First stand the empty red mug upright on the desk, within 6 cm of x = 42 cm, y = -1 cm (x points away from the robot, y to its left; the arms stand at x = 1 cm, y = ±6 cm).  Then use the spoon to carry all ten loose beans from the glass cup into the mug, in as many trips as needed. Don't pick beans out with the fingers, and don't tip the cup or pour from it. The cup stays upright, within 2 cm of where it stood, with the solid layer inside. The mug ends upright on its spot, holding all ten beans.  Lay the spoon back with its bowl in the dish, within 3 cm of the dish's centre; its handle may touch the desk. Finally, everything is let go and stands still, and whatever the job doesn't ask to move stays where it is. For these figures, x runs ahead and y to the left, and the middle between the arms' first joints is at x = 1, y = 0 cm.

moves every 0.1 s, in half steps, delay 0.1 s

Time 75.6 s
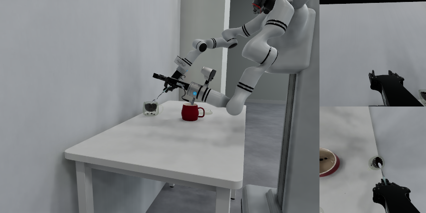C510 R506538597440579508428441538010e605462609 L497509493411470534532512594062e592488460

R477488485531482496490
R479490483531480498490
R487498495527484499490
R491500502520488500490
R498504512512494500490
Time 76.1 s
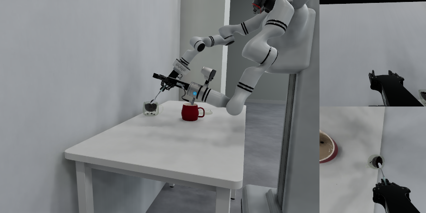C510 R502537597439577520423437511010e599459602 L497509493411470534532512594062e592488460

R500506518506496499490
R502506521
R503504523
R503502513
R503502505
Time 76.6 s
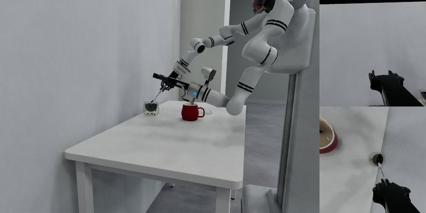C510 R503538601439576521423437508010e600459602 L497509493411470534532512594062e592488460

R500500488
R501500476
R499504467
R497508467
R495508474
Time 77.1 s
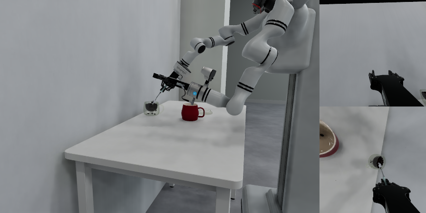C510 R503539596439576521423437508010e599459600 L497509493411470534532512594062e592488460

R494508478
R492506482
R491504486500498500490
R489504494500494500490
R490504498498492500490
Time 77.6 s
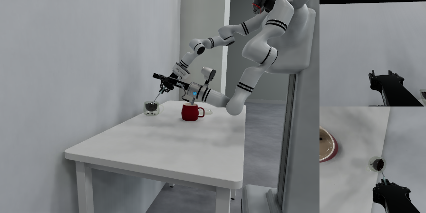C510 R501540594439576521423437506010e598460597 L497509493411470534532512594062e592488460

R494506501498494500490
R495508505
R498508502
R501506494
R503504486
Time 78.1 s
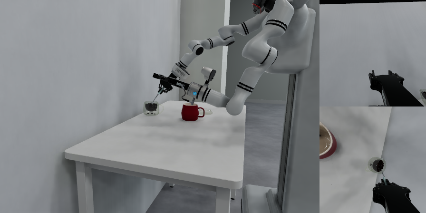C510 R499541594438576519423436504010e598460596 L497509493411470534532512594062e592488460

R502504482
R502504482498498500490
R503504484
R504506493494498499490
R502506500492498498490
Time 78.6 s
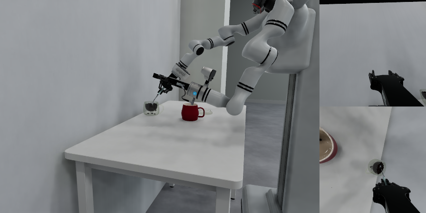C510 R499541591438577516423436504010e598460596 L497509493411470534532512594062e592488460

R502508509488498500490
R502508511485498501490
R503510513483502503490
R504508511482504500490
R507508508482508500490
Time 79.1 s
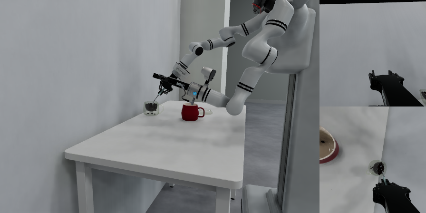C510 R500543593437578506423437511010e600461601 L497509493411470534532512594062e592488460

R507506506482512500490
R507506504484512501490
R505504503484514501490
R506502501484514501490
R508500500482516498490
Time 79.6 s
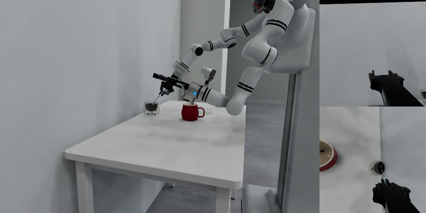C510 R501544594437578502425439528010e602463604 L497509493411470534532512594062e592488460

R510500502484516499490
R510498502484516501490
R513494507487516501490
R514490513489514502490
R515490517494508501490
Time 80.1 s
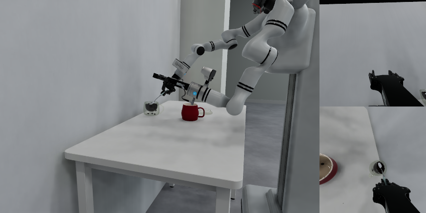C510 R504543594437578500431445547010e605464607 L497509493411470534532512594062e592488460

R516492520498506502490
R513492517498506502490
R508496510
R506496509
R507494508
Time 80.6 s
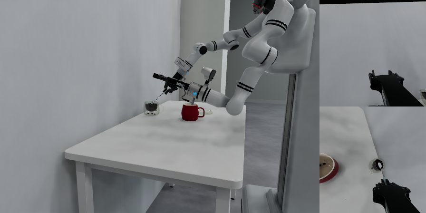C510 R507541597437577500434446551010e609465612 L497509493411470534532512594062e592488460

R510494512
R508496510
R507496508
R505496505
R501498504
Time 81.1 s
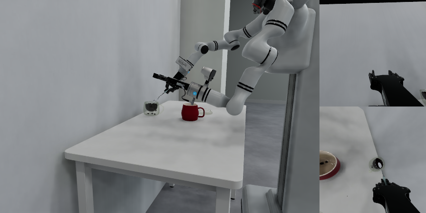C510 R509540599437577500434446551010e611465614 L497509493411470534532512594062e592488460

hold
hold
hold
R493496503502496498490
R489494504506492499490
R482486507511486498490
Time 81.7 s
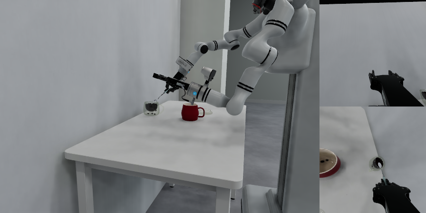C510 R508540600437578500432445548010e610463614 L497509493411470534532512594062e592488460

R480486506513480495490
R473482504516476493490
R471482500520472492490
R473482490522472494490
R477484483521474496490
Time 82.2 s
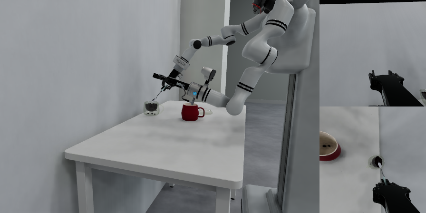C510 R503537602442581500420443520010e603457609 L497509493411470534532512594062e592488460

R481488484525476499490
R483490484528476502490
R484490487528472502490
R482488488528472504490
R481490494524472503490
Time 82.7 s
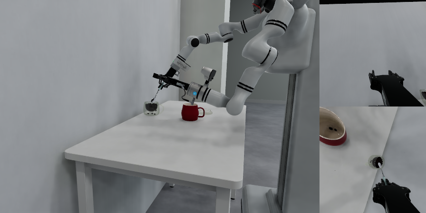C510 R499534600441580507420442487010e598454604 L497509493411470534532512594062e592488460

R481492494520468502490
R478494495516468501490
R479496494514466501490
R482496486510470502490
R490498481508474502490
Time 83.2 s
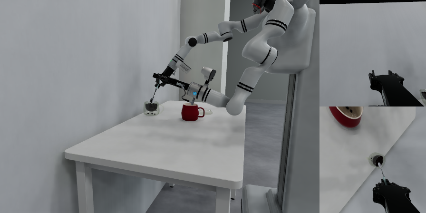C510 R494532600438579502430446453010e597453602 L497509493411470534532512594062e592488460

R501502478506482499490
R509506475504488501490
R517512479504492501490
R520516492502500498490
R516516493498510498490
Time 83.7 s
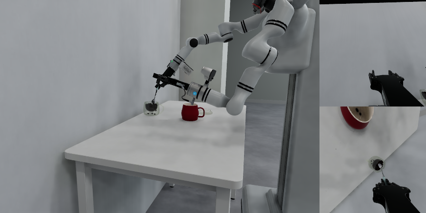C510 R496534594438579498435448445010e597455602 L497509493411470534532512594062e592488460

R512514490496516497490
R513512488496522497490
R512510484495528497490
R510506482494530499490
R512506480494532501490
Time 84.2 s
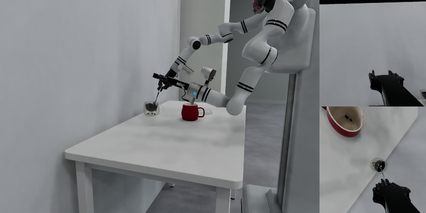C510 R499537593441580509422446468010e597455600 L497509493411470534532512594062e592488460

R512506480494532501490
R512506480494532501490
R510506480495532503490
R510506482495532505490
R510506484497526505490
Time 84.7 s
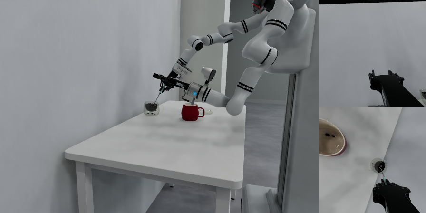C510 R502538590444579523418442499010e595457593 L497509493411470534532512594062e592488460

R509504488497520505490
R505496497499514504490
R501490504500508502490
R499482514500498502490
R499478524500490502490
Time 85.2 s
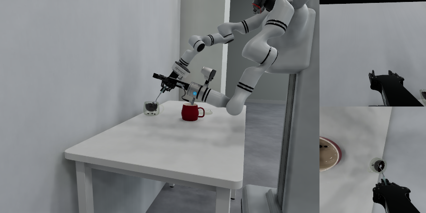C510 R503537589443578527421440508010e595457592 L497509493411470534532512594062e592488460

R503482535500488502490
R503488533500486502490
R503494525498488502490
R503494523498490502490
R503494517500486502490
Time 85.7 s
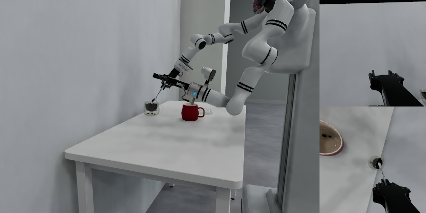C510 R504533595439577519421438499010e599456604 L497509493411470534532512594062e592488460

R503494517500484502490
R503496517498484502490
R500496512498486502490
R499496506498490502490
hold
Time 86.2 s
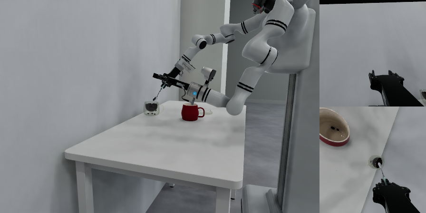C510 R503532597436576509423437488010e603455611 L497509493411470534532512594062e592488460

hold
hold
hold
R495504505500496500490
R489510514500492502490
R478516526500486502490
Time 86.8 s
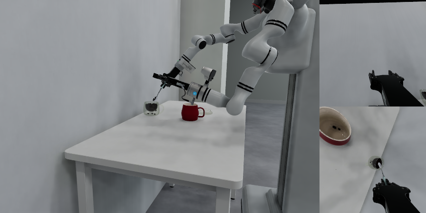C510 R502533598435576506424437485010e603455611 L497509493411470534532512594062e592488460

R471520531498482502490
R468520526495484503490
R467518513493482505490
R479514504495490505490
R486512497497498505490
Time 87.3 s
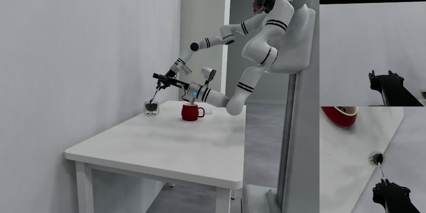C510 R496537606433574496429435472010e601457607 L497509493411470534532512594062e592488460

R493508496501500504490
R495502497
R498500489
R499500484498498500490
R501500476498496498490
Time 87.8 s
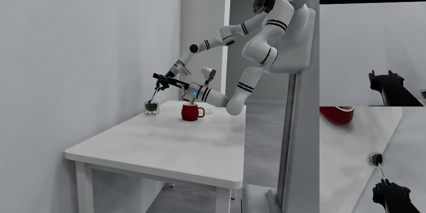C510 R494538604431573495431433472010e601459604 L497509493411470534532512594062e592488460

R503504476497498495490
R504508472
R505510477
R506510481
R505510487
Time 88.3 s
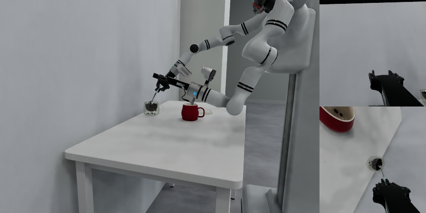C510 R495539598433574494430434473010e600459604 L497509493411470534532512594062e592488460

R504508493
R503506495
R502506498
R500508500
R502508498
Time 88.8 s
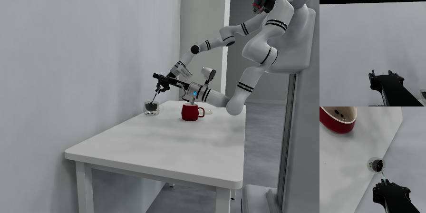C510 R495540598433574494430434472010e601460604 L497509493411470534532512594062e592488460

R503506495
R506504491
R506504489
R508504489500498498490
R508506491
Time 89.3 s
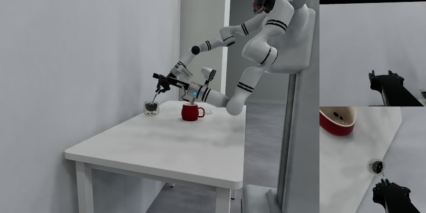C510 R496541595433574493430434473010e601460604 L497509493411470534532512594062e592488460

R509506496496502499490
R509508498494504499490
R509508504492508498490
R509508506490510500490
R509508508490508500490
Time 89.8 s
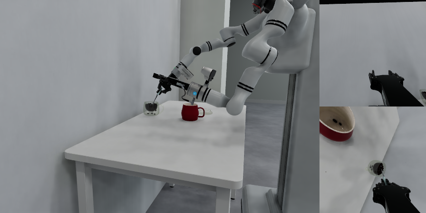C510 R497542594433573492429433481010e602461606 L497509493411470534532512594062e592488460

R507508508488510500490
R507508508486512499490
R507508508486512497490
R507506506486514497490
R508506502486514497490
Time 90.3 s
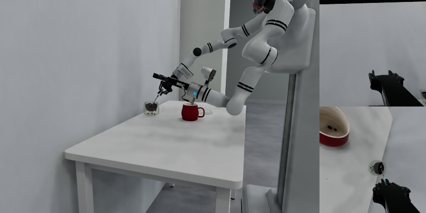C510 R499543596433573490427432497010e604463607 L497509493411470534532512594062e592488460

R508504502489512496490
R507502506487514495490
R505500503486516497490
R507502504485516495490
R509500508487512495490
